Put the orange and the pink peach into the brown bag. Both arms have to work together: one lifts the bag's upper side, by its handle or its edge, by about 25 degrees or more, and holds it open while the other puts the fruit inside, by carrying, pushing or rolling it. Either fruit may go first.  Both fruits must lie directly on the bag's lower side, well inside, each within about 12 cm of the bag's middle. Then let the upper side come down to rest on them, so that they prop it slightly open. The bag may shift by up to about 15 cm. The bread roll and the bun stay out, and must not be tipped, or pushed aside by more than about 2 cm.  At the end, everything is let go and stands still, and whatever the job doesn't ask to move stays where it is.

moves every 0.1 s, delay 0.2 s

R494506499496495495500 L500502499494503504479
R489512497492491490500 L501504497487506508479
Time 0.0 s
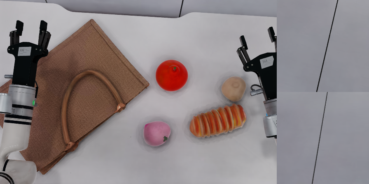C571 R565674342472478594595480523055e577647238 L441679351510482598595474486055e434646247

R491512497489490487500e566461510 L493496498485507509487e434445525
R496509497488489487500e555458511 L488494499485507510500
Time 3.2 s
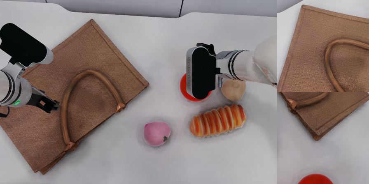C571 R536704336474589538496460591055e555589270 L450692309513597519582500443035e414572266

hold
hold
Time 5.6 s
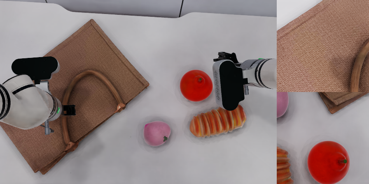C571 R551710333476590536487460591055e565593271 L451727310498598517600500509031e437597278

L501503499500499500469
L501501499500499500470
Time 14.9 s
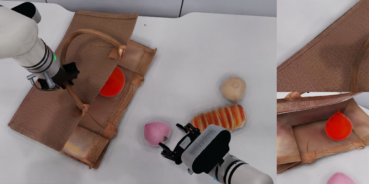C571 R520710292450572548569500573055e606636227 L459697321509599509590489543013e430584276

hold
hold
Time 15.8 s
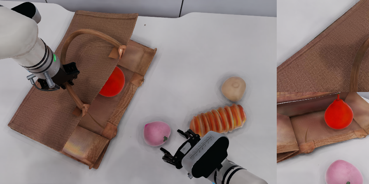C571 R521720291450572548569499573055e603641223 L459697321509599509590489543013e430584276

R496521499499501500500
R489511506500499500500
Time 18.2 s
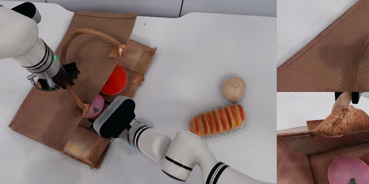C571 R476725308444570545563501577055e563643247 L459697321509599509590488543013e430584276

R528489484
R528490483
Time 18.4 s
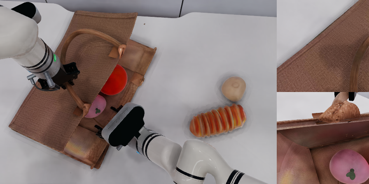C571 R482722305445570545563500578055e571645244 L459697321509599509590488543013e430584276

R527488481
R526489482
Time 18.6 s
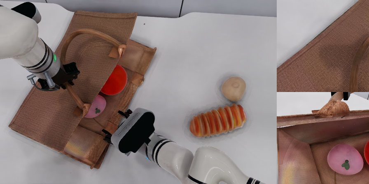C571 R487720301445570545563500577055e578645241 L459697321509599509590488543013e430584276

R518495490
R515496492
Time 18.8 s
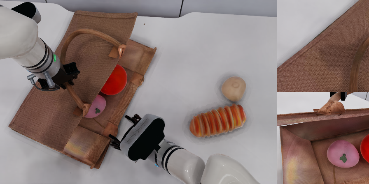C571 R491717297445570545563500577055e583645239 L459697321509599509590488543013e430584276

R513494490
R513495490
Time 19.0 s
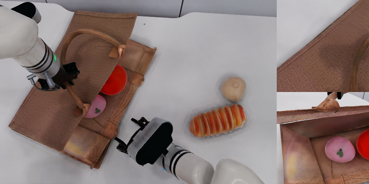C571 R493716296445570545564499577055e585645238 L459697321509599509590488543013e430584276

R511497493e508503486
R509497494e506504486
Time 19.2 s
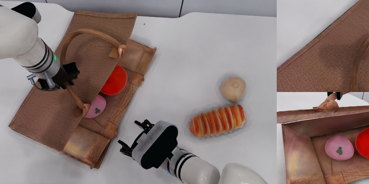C571 R496714294445570545564499577055e588645235 L459697321509599509590488543013e430584276

R506498493
R505498494
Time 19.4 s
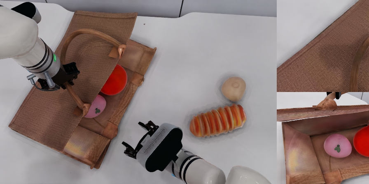C571 R498714293446571546564499577055e590645233 L459697321509599509590489543013e430584276

R506498496
R506498496
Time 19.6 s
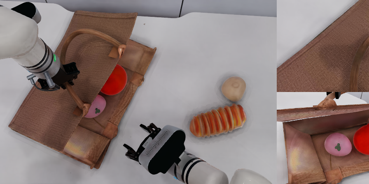C571 R499713292446570545564500577055e591645232 L459697321509599509590489543013e430584276

R506498496
R504500497e501503491
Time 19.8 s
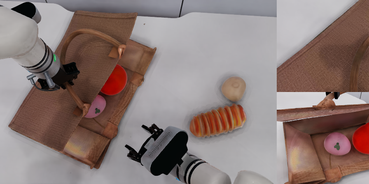C571 R500712291446570546564500577055e592645231 L459697321509599509590489543013e430584276

R502501498e498504493
R499501498
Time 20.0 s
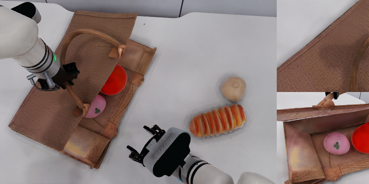C571 R501712291446571546563498577055e592645230 L459697321509599509590489543013e430584276

R498500499
hold
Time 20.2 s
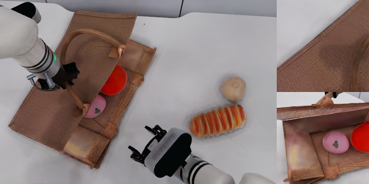C571 R501712291446571546564499577055e592646229 L459697321509599509590489543013e430584276

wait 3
L506512496498500497490
L512524492495500494490
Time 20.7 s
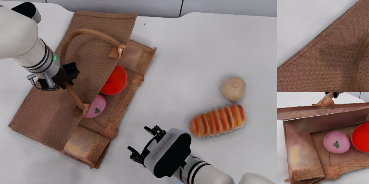C571 R501712291446571545564499577055e592646229 L459697321509599509590489543013e430584276

L515530489494499493490
L514529488494499494490
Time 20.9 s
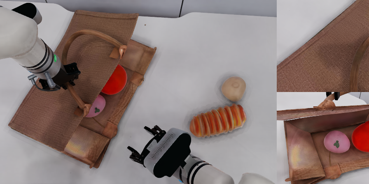C571 R501712291446571545564499577055e592646229 L461701320512599506589486542013e430588276

L510523490496499495490
L507518491496499496490
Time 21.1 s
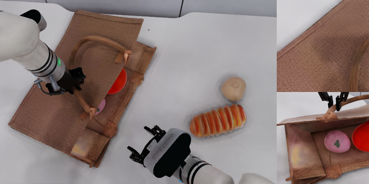C571 R501712291446571545564499577055e592646229 L463705319516599504589484543013e431592276

L504509495498499498518
L502504497499499499518
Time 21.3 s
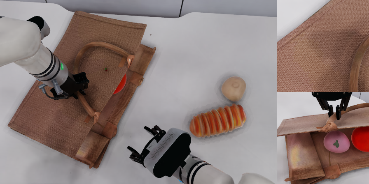C571 R501712291446571545564499577055e592646229 L465709318519598501588482544013e431597276

L501501499500500500515
hold
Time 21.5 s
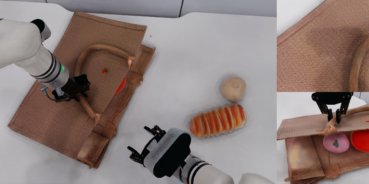C571 R501712291446571545564499577055e592646229 L465710317520598501588482545021e431598276

hold
L502500500
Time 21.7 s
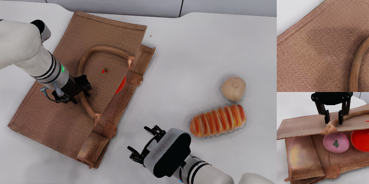C571 R501712291446571545564499577055e592646229 L465710317520598501587482545029e431598276

hold
L497480499500501500513
L493461499500500500513
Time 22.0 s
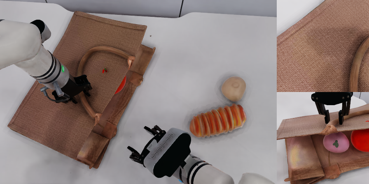C571 R501712291446571545564499577055e592646229 L466710317520598501587482545030e431597276

L488449505501499500520
L488448506501500500514
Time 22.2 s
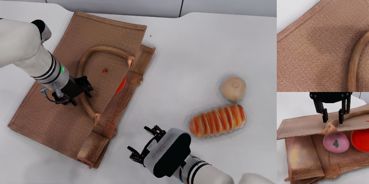C571 R501712291446571545564499577055e592646229 L465706315520598500588482544037e430595276

L492468504501500500509
L497488503
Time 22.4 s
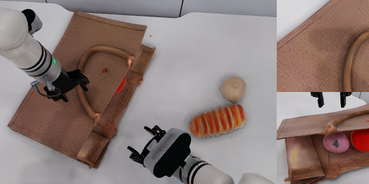C571 R501712291446571545564499577055e592646229 L463694316520598500588482544052e427586275

hold
hold
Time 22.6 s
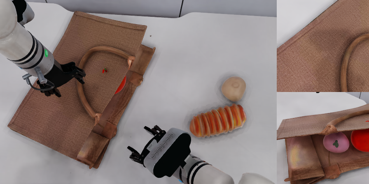C571 R501712291446571545564499577055e592646229 L462691316520598500588482544054e426584274

hold
hold
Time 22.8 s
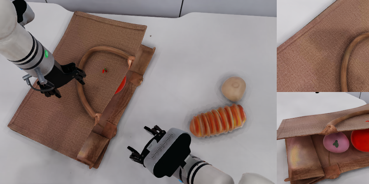C571 R501712291446571545564499577055e592646229 L462691316520598500588482544054e426584274

hold
hold
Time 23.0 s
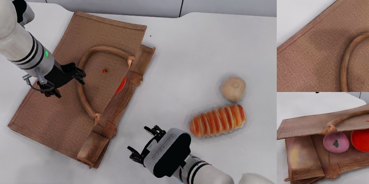C571 R501712291446571545564499577055e592646229 L462691316520598500588482544054e426584274

hold
hold
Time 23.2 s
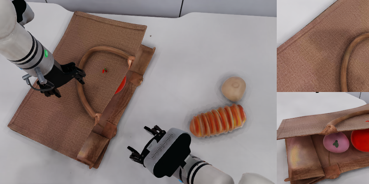C571 R501712291446571545564499577055e592646229 L462691316520598501588482544054e426583274

hold
hold
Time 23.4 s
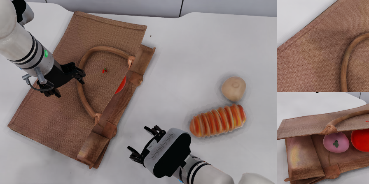C571 R501712291446571545564499577055e592646229 L462691317520598501588482544054e426583274

hold
hold
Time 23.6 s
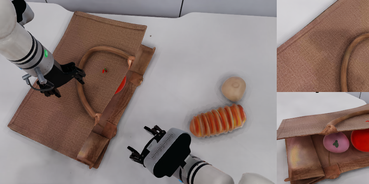C571 R501712291446571545564499577055e592646229 L462691317520598501588482544054e426583274

hold
hold
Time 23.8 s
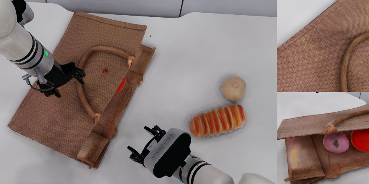C571 R501712291446571545564499577055e592646229 L462691317520598501588482544054e426583274

done
